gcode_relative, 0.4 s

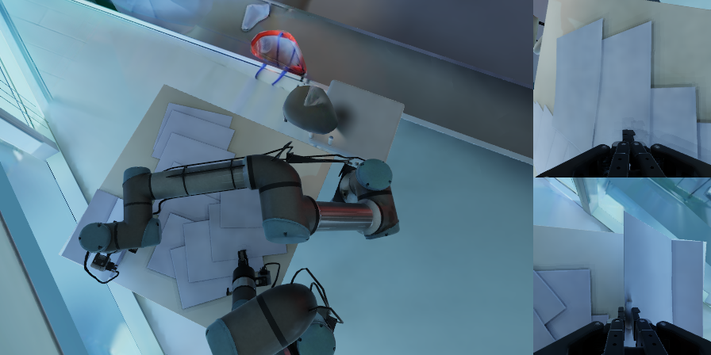R 693 240 157, 16 0 -99, 99 1 16, 12. L 319 116 39, 31 -56 -76, -37 67 -65, 0. Camera 203 170 1373, 11 -25 -96, -93 -38 0

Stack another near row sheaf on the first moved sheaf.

T1 G91 G1 X7.4 Y-0.1 Z-22.8 A0.0 B0.0 C0.0 S0.3
T2 G91 G1 X0.0 Y0.0 Z0.0 A0.0 B0.0 C0.0 S0.0
